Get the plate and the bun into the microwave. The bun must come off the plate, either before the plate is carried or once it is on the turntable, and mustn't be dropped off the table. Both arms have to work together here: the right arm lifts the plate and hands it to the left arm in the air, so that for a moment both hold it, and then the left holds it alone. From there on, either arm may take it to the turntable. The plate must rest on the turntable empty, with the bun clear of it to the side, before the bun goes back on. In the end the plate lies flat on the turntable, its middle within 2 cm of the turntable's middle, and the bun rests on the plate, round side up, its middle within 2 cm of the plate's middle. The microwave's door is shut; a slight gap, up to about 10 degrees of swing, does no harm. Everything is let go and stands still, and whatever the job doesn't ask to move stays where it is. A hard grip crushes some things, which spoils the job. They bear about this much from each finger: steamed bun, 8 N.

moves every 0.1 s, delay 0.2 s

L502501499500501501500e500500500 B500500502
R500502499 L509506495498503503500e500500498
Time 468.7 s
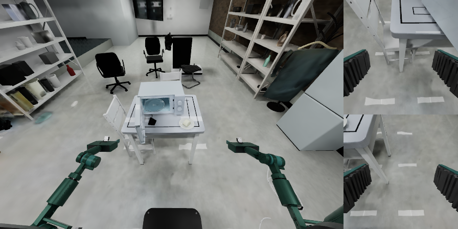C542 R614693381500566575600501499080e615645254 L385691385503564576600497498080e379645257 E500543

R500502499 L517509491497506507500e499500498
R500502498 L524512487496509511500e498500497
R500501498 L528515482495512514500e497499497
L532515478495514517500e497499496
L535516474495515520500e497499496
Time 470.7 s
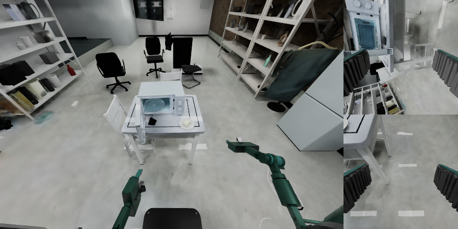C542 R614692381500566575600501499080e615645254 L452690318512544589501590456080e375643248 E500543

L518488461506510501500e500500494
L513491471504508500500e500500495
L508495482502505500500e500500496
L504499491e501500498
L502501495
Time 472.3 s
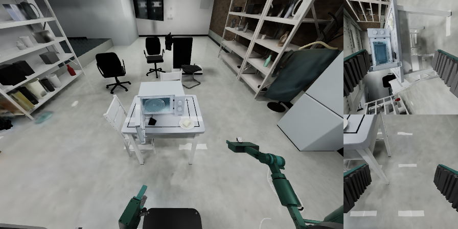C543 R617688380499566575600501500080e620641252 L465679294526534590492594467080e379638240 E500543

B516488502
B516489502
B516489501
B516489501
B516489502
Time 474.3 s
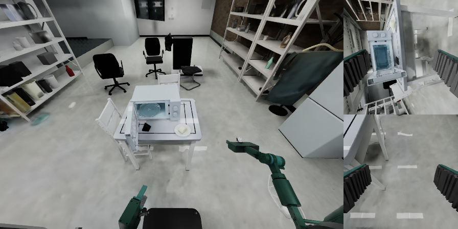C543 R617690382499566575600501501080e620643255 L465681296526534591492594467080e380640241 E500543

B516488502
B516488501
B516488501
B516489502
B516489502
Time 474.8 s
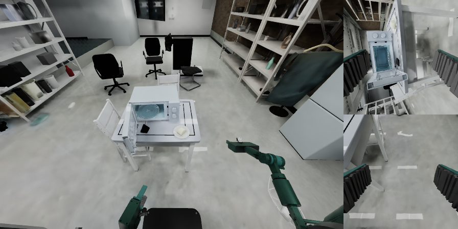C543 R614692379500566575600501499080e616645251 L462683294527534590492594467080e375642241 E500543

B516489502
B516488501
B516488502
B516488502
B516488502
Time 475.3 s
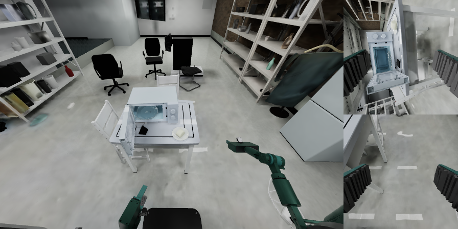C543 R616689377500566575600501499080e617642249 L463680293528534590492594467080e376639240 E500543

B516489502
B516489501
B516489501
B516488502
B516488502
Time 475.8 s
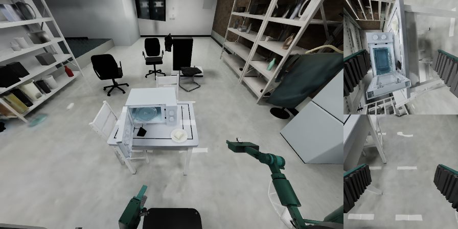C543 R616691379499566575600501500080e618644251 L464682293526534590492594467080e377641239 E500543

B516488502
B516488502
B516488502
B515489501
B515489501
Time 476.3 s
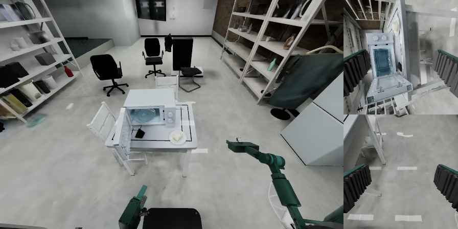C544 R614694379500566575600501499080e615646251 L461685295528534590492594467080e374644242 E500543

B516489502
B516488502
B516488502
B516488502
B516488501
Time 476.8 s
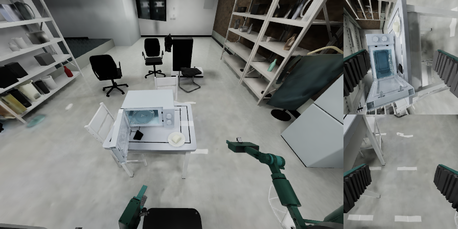C543 R615693379500566575600501499080e616645252 L462684295527534590492594467080e375643242 E500543

B516489501
B516489502
B516489502
B516488502
B516488502
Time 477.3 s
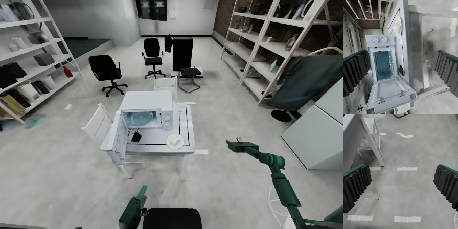C543 R617692379499566575600501500080e620645252 L466683293526534590492594467080e379642239 E500543

B516488501
B516488501
B516489502
B516489502
B516489502
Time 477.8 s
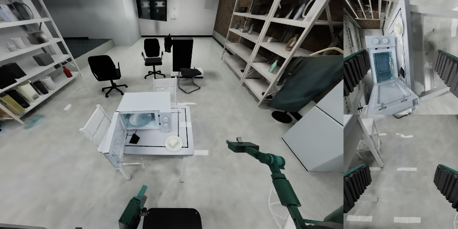C543 R617695380500566575600501499080e619648253 L465686296527534590492594467080e378645242 E500543

B516488502
B516488502
B516488501
B516488501
B515488502
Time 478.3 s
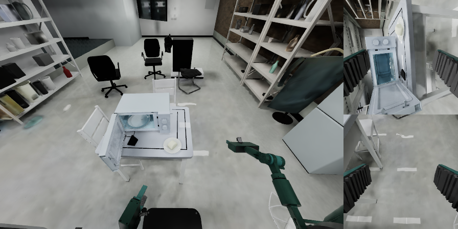C543 R614693378501566575600501499080e615646250 L461684294528534590492594467080e374643241 E500543

B515488502
B516489502
B516489502
B516489502
B516488502
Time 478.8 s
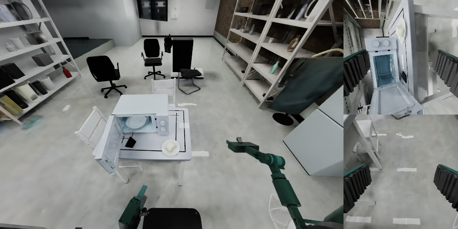C543 R617690379500566575600501499080e619642251 L465680294527534590492594467080e378640241 E500543

B516488501
B516488501
B516488502
B516489502
B516489502
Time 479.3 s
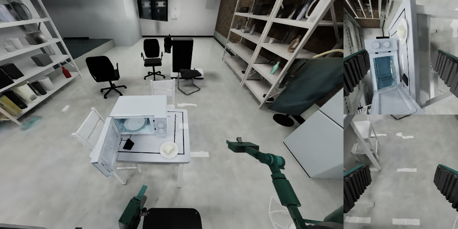C543 R618690380500566575600501500080e620643252 L466681295526534590492594467080e379640241 E500543

B516489502
B516488502
B516488501
B516488501
B516488502
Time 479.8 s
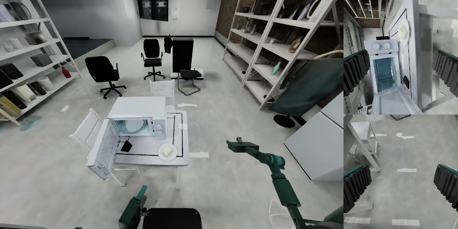C544 R618695377499566575600501501080e622648250 L467686291526534590492594467080e381645236 E500543

B516488502
B516488502
B515489501
B515489501
B515489502
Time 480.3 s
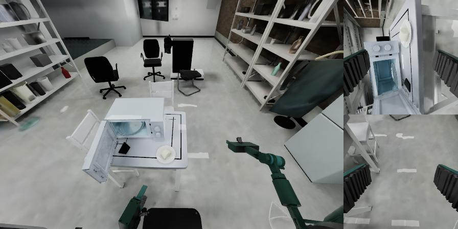C543 R616691379500566575600501499080e617643252 L463682296527534590492594467080e376641243 E500543

B516488502
B516488502
B516488502
B516488502
B516489502
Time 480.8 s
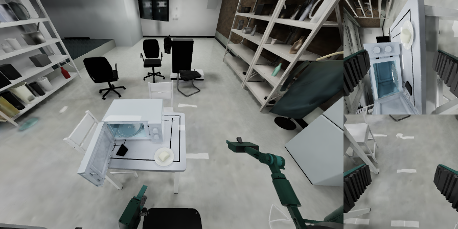C543 R620689379499566575600501500080e623642252 L468680294526534590492594467080e382639240 E500543

B516489501
B516489501
B516488501
B516488502
B516488502
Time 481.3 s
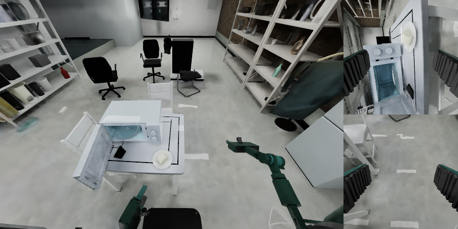C544 R615694378499566575600501500080e618647250 L463685293526534590492594467080e377644238 E500543

B516488502
B516488502
B516488502
B516489501
B516489501
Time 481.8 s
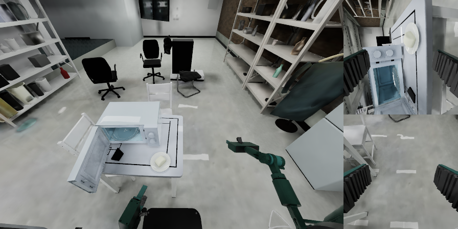C544 R617694378500566575600501500080e619647251 L465685294527534590492594467080e379644240 E500543

B516489502
B516488502
B516488502
B516488502
B516488501
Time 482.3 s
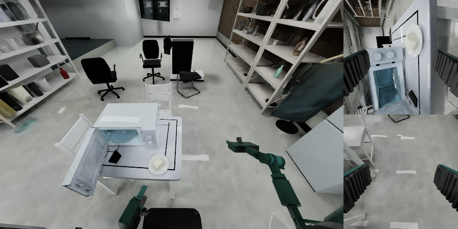C543 R612692379500566575600501499080e614645251 L460683295527534590492594467080e373642242 E500543

B516488501
B515488502
B515489502
B516489502
B516489502
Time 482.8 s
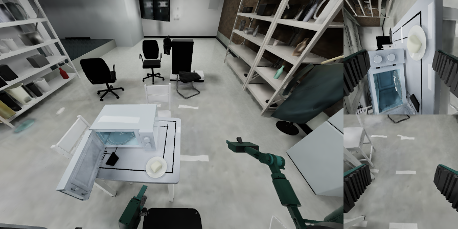C544 R617693378500566575600501499080e619646251 L465684294527534590492594467080e378643240 E500543

B516488502
B516488502
B516488502
B516488501
B516488501
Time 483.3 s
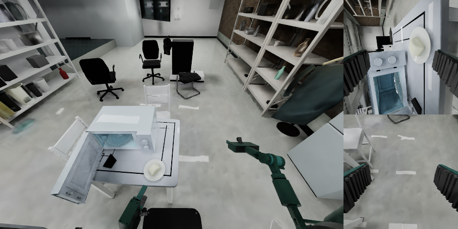C543 R615687378500566575600501500080e617640251 L463678293526534590492594467080e377637239 E500543

B516488502
B516489502
B516489502
B516489502
B515488502
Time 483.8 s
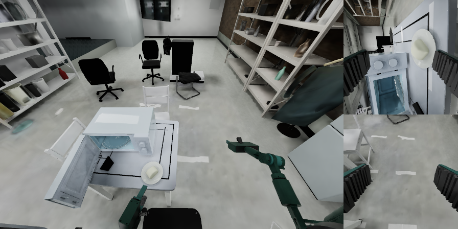C543 R615689379500566575600501499080e616642251 L462680295527534590492594467080e375639242 E500543

B515488501
B516488501
B516488501
B516489502
B516489502
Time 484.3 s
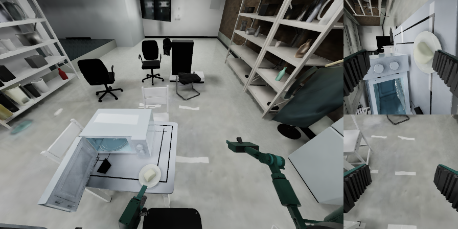C544 R615692377500566575600501499080e616645249 L463683293527534590492594467080e375642240 E500543

B512492501
B508494501
B504497501
hold
hold
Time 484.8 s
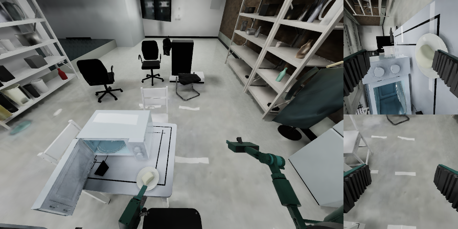C544 R617692378499566575600501500080e620645250 L465683292526534590492594467080e379642238 E500543

hold
R497502500e500500501
R488505500499498500500e498500502
R475509499498495500500e496500504
R462512497497492499500e493500505
R450515494496490498500e491500506
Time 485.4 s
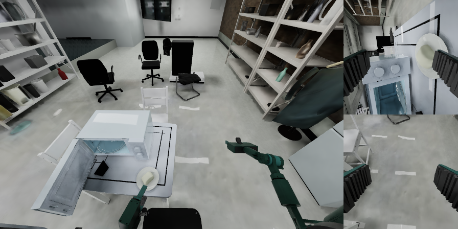C544 R614694377498567574600501502080e619645250 L465683292526534590492594467080e379642238 E500543

R440517492496488498500e489500507
R431517488496485498500e488500508
R424516484496483497500e487500509
R419515479496481496500e485499511
R415513475497479495500e484499512
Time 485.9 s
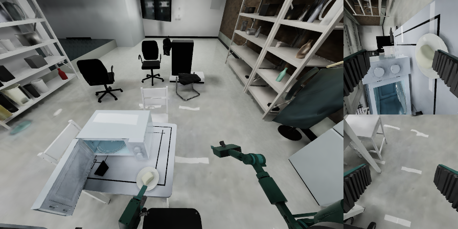C544 R584702373485572567597498524080e614645254 L465683292526534590492594467080e379642238 E500543

R413510470498477494500e484498512
R414508465500476492500e484498513
R417505461502475492500e484497513
R421502457504474491500e484496513
R427500455506473490500e484496514
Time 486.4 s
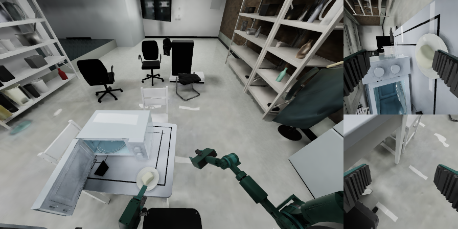C544 R539708357469577555578488561080e606644260 L465683292526534590492594467080e379642238 E500543

R433499454508472489500e484495514
R441498454510473489500e485495515
R448496455512473489500e486494515
R455496458514473489500e486494515
R462496462515474490500e486493515
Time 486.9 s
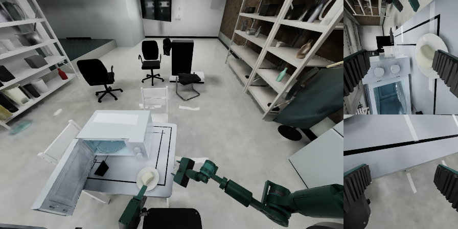C544 R503709332459578547536466587080e598641267 L465683292526534590492594467080e379642238 E500543

R468496465516475490500e487493515
R474496470517477490500e487493515
R478495474518478491500e488493514
R482496479517479492500e490493513
R485497482516481493500e491493512
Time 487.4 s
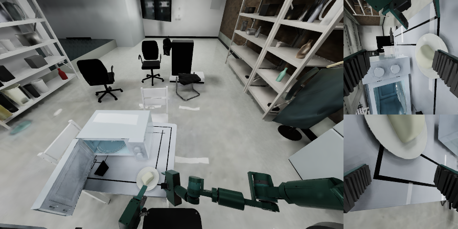C544 R485707313451573548487439579080e592638274 L465683292526534590492594467080e379642238 E500543

R488496486515484495500e491494511
R491496489514486496500e493494510
R493497492512488496500e494495508
R494497494510490497500e494496506
R496498496507493498500e496497505
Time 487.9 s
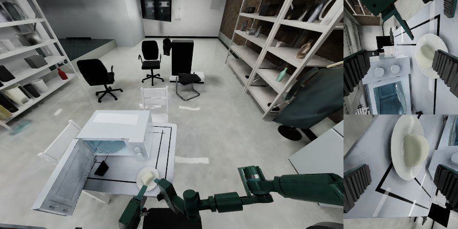C544 R479705304444565551459424551080e587634280 L465683292526534590492594467080e379642238 E500543

R498499498504496499500e497498503
Re498499501
hold
hold
hold
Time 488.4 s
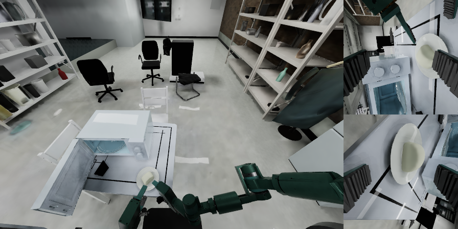C544 R477705303441562552453421540080e586633282 L465683292526534590492594467080e379642238 E500543

hold
R499505501500500500460 L500500500500500500466
R499508502500500499460 L500500500500500500466
R498508502500500499460 L500500500500500500474
R498507501500500500464 L500500500500500500486
R498506501500500500475 L500500500500500500495
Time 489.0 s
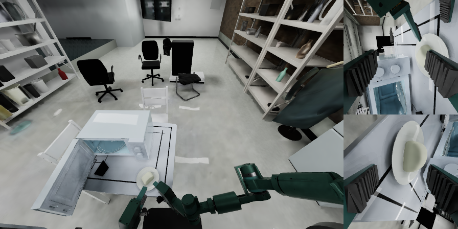C544 R477707304441562552453421540055e585633282 L465683292526534590492594467056e379642238 E500543

R499506501500500500486
R499505501500500500495e500503493
R499505501e500504492
R499505500
R499504500
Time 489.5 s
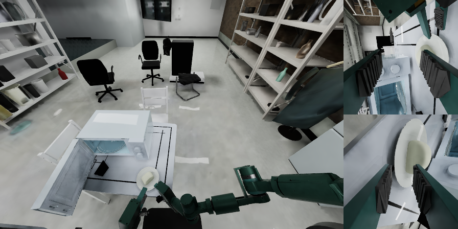C544 R476709305441562552453421540026e584633280 L465683292526534590492594467048e379642238 E500543

R499504500
R500503500
R499502501
R497502502
R497502502
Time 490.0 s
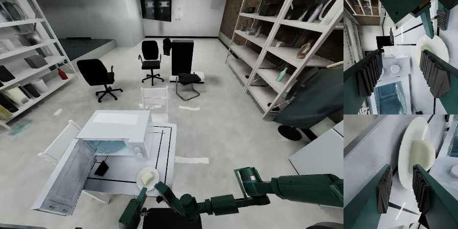C544 R476711305441562552452422540025e583634278 L465683292526534590492594467047e379642238 E500543

R497502502
R497503502
R497502502e498502493
R497502502e498503493
R499502500
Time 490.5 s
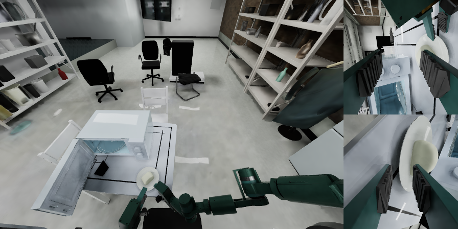C544 R475713306441562552452422540025e582634278 L465683292526534590492594467047e379642238 E500543

hold
hold
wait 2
R496503502
R493505504501500501500
R491503505
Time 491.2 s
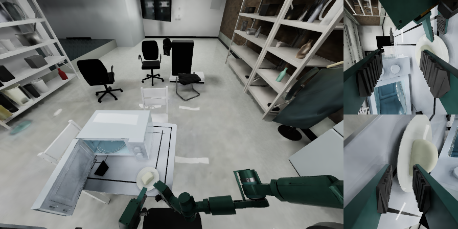C544 R474713307441562552452422540025e581634276 L465683292526534590492594467047e379642238 E500543

R491502505
R494501503500500500475
R500500500500500500475 B500500500
R500500500500500500484
R500502500500500500495
